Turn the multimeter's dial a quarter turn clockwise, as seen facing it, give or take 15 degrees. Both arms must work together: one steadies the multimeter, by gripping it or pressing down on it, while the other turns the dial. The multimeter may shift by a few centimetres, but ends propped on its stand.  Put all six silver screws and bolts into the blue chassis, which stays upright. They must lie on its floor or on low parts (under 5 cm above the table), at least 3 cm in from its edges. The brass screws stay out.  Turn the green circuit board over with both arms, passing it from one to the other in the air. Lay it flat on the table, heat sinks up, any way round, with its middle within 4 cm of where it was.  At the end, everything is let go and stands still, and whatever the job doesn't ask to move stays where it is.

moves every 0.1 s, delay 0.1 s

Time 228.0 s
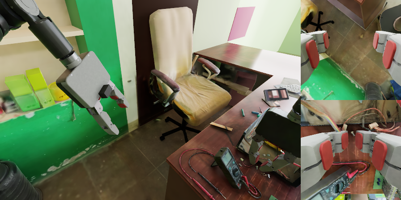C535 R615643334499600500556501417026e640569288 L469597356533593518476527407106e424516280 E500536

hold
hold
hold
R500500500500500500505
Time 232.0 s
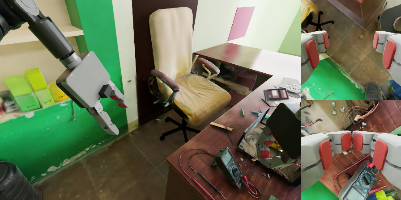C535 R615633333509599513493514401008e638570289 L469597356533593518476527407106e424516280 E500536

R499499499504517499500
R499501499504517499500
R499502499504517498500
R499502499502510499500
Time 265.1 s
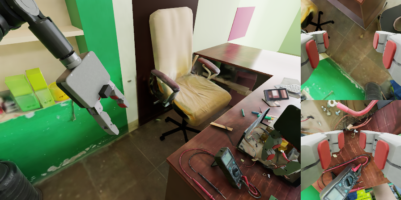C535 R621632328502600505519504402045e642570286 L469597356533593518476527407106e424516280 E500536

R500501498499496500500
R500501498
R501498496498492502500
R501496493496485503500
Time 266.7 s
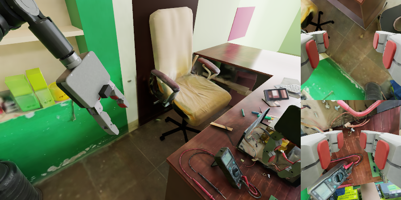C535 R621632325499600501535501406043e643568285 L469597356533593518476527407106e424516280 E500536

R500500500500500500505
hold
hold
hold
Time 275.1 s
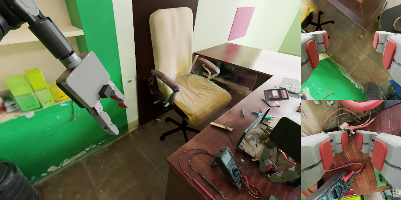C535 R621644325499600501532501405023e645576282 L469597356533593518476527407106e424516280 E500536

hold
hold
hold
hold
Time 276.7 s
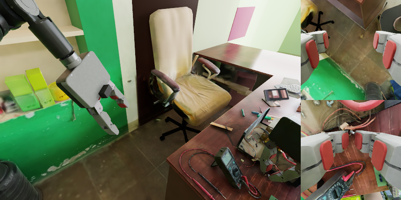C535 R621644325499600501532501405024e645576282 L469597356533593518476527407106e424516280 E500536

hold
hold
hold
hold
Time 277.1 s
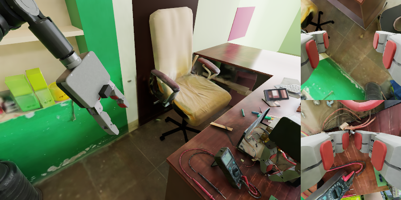C535 R621644325499600501532501405022e645576282 L469597356533593518476527407106e424516280 E500536

hold
hold
hold
hold
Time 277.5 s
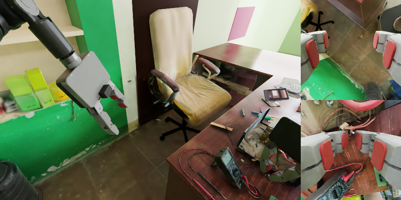C535 R621644325499600501532501405022e645576282 L469597356533593518476527407106e424516280 E500536

hold
hold
hold
hold
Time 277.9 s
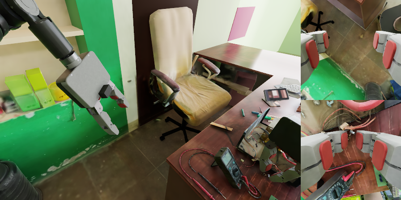C535 R621644325499600501532501405023e645576282 L469597356533593518476527407106e424516280 E500536

hold
hold
hold
hold
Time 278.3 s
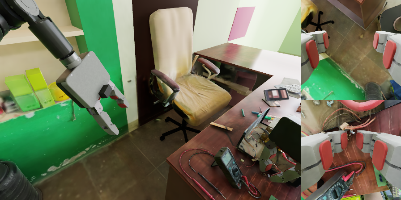C535 R621644325499600501532501405025e645576282 L469597356533593518476527407106e424516280 E500536

hold
hold
hold
hold
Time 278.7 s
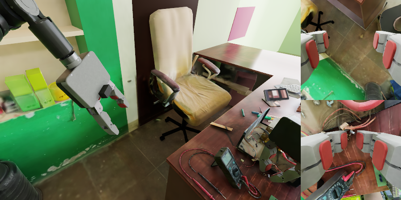C535 R621644325499600501532501405026e645576282 L469597356533593518476527407106e424516280 E500536

hold
hold
hold
hold
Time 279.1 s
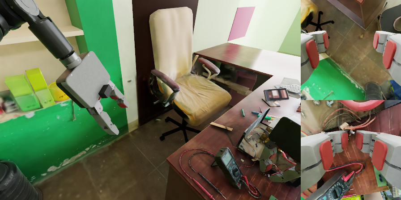C535 R621644325499600501532501405025e645576282 L469597356533593518476527407106e424516280 E500536

hold
hold
hold
hold
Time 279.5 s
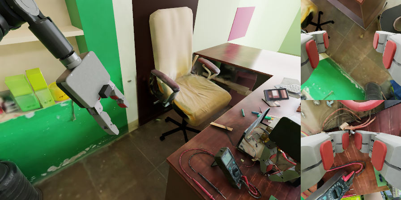C535 R621644325499600501532501405024e645576282 L469597356533593518476527407106e424516280 E500536

hold
hold
hold
hold
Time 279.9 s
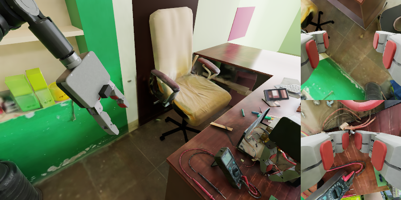C535 R621644325499600501532501405022e645576282 L469597356533593518476527407106e424516280 E500536

R500501501
R500502501
R500503500
R500503500
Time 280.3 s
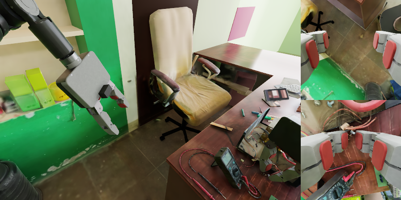C535 R621644325499600501532501405022e645576282 L469597356533593518476527407106e424516280 E500536

R500503500
R500502500
R500502500
R500503501
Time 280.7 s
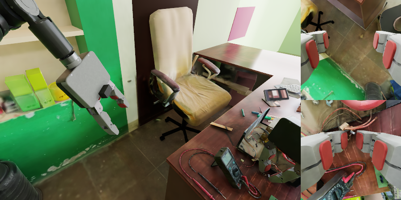C535 R621645325499600501531501405024e645577282 L469597356533593518476527407106e424516280 E500536

R500503500
R500503500
R500503500
R500503500
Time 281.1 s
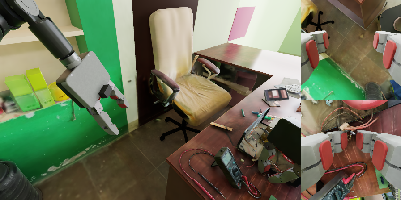C535 R621646325499600501531501405026e645577281 L469597356533593518476527407106e424516280 E500536

R500503501
R500503500
hold
R500502500
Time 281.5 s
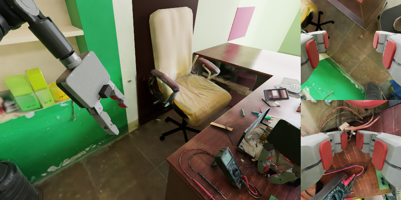C535 R621647325499600501531501405027e645578281 L469597356533593518476527407106e424516280 E500536

hold
R501501499
R501501498
R500501498
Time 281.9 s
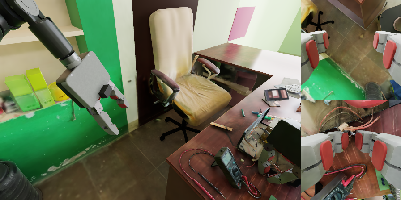C535 R622648325499600501532501405025e645578281 L469597356533593518476527407106e424516280 E500536

R500501498
R501501498
R501500498
R500500498
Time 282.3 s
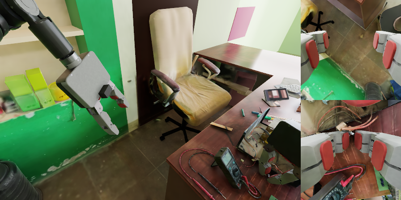C535 R622648324499600501532501405023e646579280 L469597356533593518476527407106e424516280 E500536

R500501498
R501501498
R501500498
R501500498
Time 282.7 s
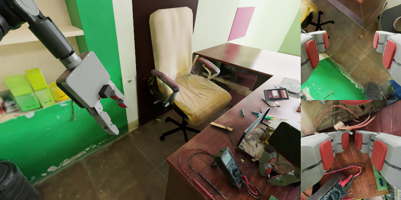C535 R622648324499600501532501405022e646579280 L469597356533593518476527407106e424516280 E500536

R501500498
R500501498
R500501498
R501500498
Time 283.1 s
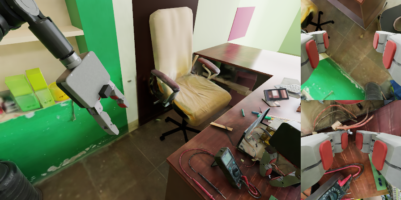C535 R622648323499600501532501405023e647579279 L469597356533593518476527407106e424516280 E500536

R501500498
R500501497
R500501497
hold
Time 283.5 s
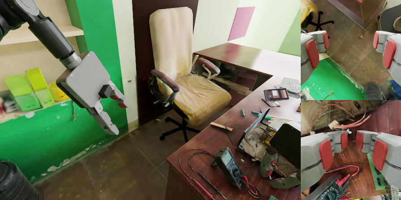C535 R622648321499600501532501405025e647580278 L469597356533593518476527407106e424516280 E500536

R501500498
R501500498
R501501498
R500501498
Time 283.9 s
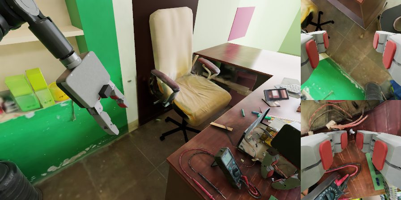C535 R622648321499600501532501405026e648580278 L469597356533593518476527407106e424516280 E500536

R500500498
R501500498
R501501498
R501501498
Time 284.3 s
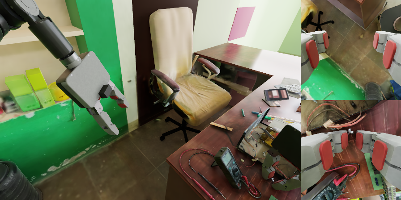C535 R623648320499600501532501405026e648580277 L469597356533593518476527407106e424516280 E500536

R501500498
R500500498
R500501498
hold
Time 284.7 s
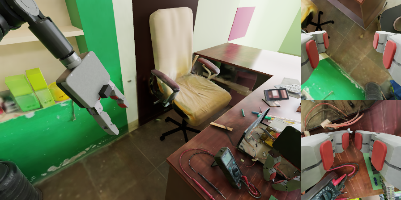C535 R623648319499600501532501405024e648580277 L469597356533593518476527407106e424516280 E500536

hold
hold
hold
hold
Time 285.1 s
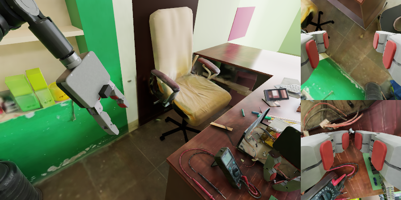C535 R623648319499600501532501405022e649580277 L469597356533593518476527407106e424516280 E500536

hold
hold
hold
hold
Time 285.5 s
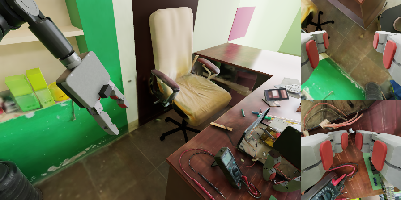C535 R623648319499600501532501405023e649580277 L469597356533593518476527407106e424516280 E500536

hold
hold
hold
hold
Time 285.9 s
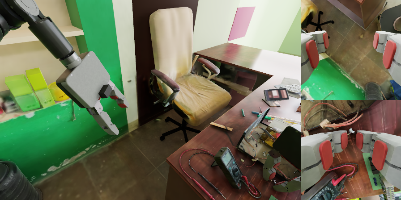C535 R623648319499600501532501405025e649580277 L469597356533593518476527407106e424516280 E500536

hold
hold
hold
hold
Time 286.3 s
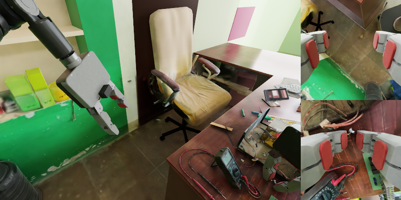C535 R623648319499600501532501405026e649580277 L469597356533593518476527407106e424516280 E500536

hold
hold
hold
hold
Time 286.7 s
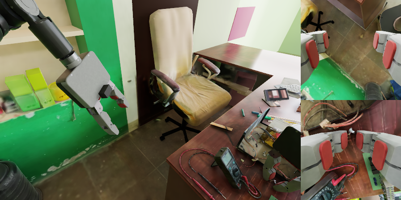C535 R623648319499600501532501405026e649580277 L469597356533593518476527407106e424516280 E500536

hold
hold
hold
hold
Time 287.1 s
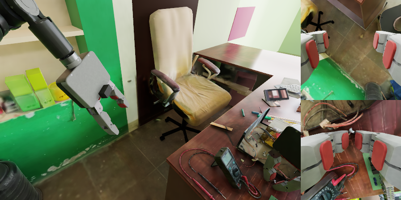C535 R623648319499600501532501405024e649580277 L469597356533593518476527407106e424516280 E500536

hold
hold
hold
hold
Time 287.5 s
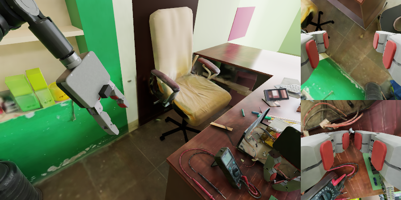C535 R623648319499600501532501405023e649580277 L469597356533593518476527407106e424516280 E500536

hold
hold
hold
hold
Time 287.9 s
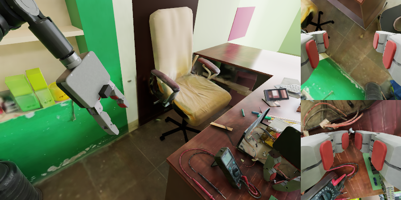C535 R623648319499600501532501405022e649580277 L469597356533593518476527407106e424516280 E500536

hold
hold
hold
hold
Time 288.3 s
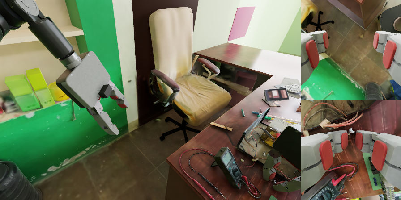C535 R623648319499600501532501405023e649580277 L469597356533593518476527407106e424516280 E500536

hold
hold
hold
hold
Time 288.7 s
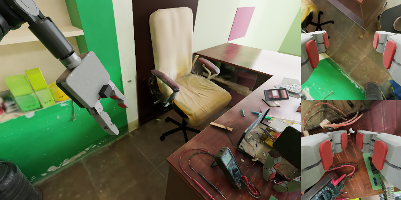C535 R623648319499600501532501405025e649580277 L469597356533593518476527407106e424516280 E500536

hold
hold
hold
hold
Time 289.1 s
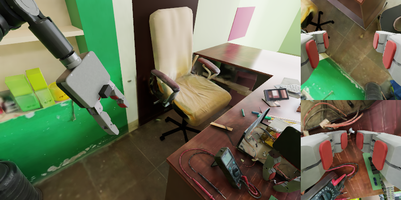C535 R623648319499600501532501405026e649580277 L469597356533593518476527407106e424516280 E500536

hold
hold
hold
hold
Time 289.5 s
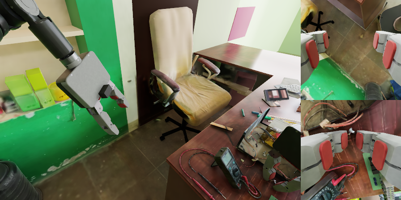C535 R623648319499600501532501405026e649580277 L469597356533593518476527407106e424516280 E500536

hold
hold
R500498500
R500496501
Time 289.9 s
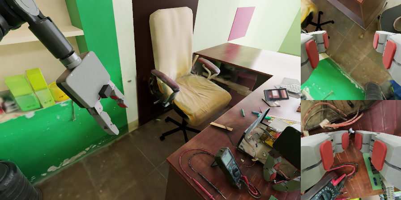C535 R623648318499600501532501405024e649580277 L469597356533593518476527407106e424516280 E500536

R497496500
R494498497
R495500495500500500495
R496501494
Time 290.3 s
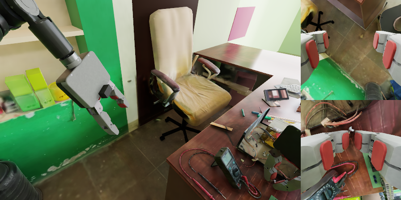C535 R622647318499600501531502405017e648580277 L469597356533593518476527407106e424516280 E500536

R499502493
R502503492
R502504493
R502505495
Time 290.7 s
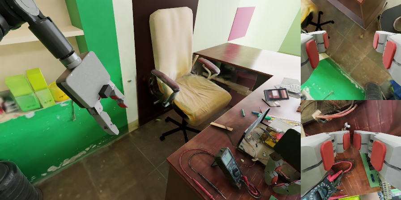C535 R621648315499600501532501405017e649581276 L469597356533593518476527407106e424516280 E500536

R501505498
R500504500
R500502501
R499501502
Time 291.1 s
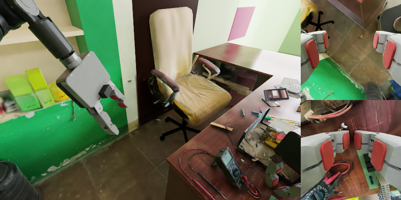C535 R622649314499600501531501405020e649582275 L469597356533593518476527407106e424516280 E500536

R498501504
R498500505
R498500506
R498500507
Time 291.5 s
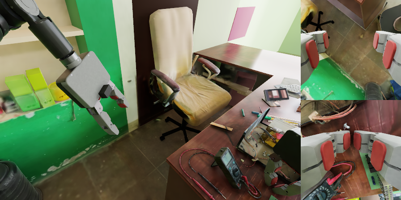C535 R621649316500600501531501405019e649582276 L469597356533593518476527407106e424516280 E500536

R498500507
R498500506
R497500506
R497500506
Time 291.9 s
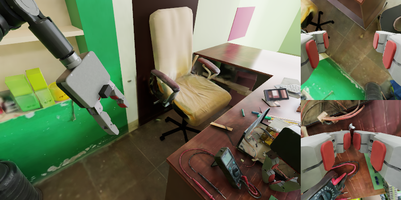C535 R620649318500600501531501405017e647581277 L469597356533593518476527407106e424516280 E500536

R498500505
R499501504
R499501502
R499500501
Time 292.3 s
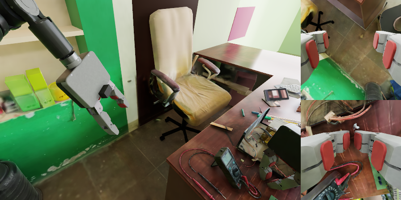C535 R620649320499600501531501405019e646581279 L469597356533593518476527407106e424516280 E500536

R500499500
R501498497
R502494497500500500505
R502490498500500500505
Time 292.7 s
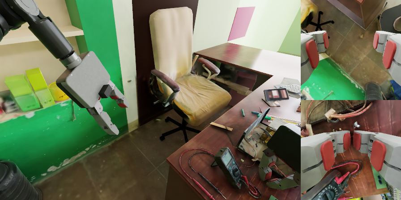C535 R619649320499600501532501405019e646580279 L469597356533593518476527407106e424516280 E500536

R507489500500491500510
R512490501500483500510
R514490501500482500500
R513490501500482500507
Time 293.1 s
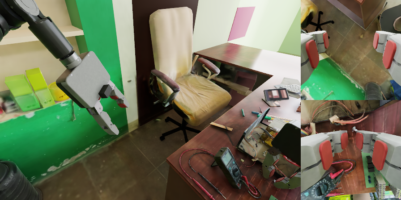C535 R622644320499600501548501412028e648577279 L469597356533593518476527407106e424516280 E500536

R507495501500490500505
R502499501
hold
R500500500500500500506
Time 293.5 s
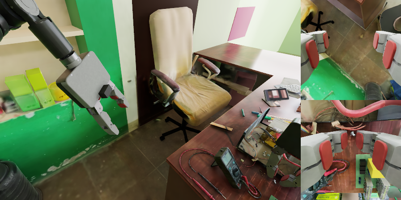C535 R625642320499600500558501419029e649575278 L469597356533593518476527407106e424516280 E500536

hold
hold
hold
R500500500500500500505
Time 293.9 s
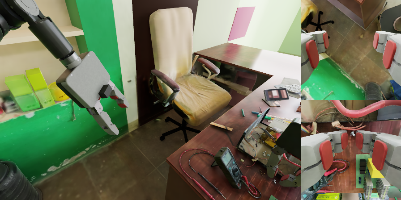C535 R625642320499600500558501419028e649575278 L469597356533593518476527407106e424516280 E500536

R500500500500500500505
hold
hold
hold
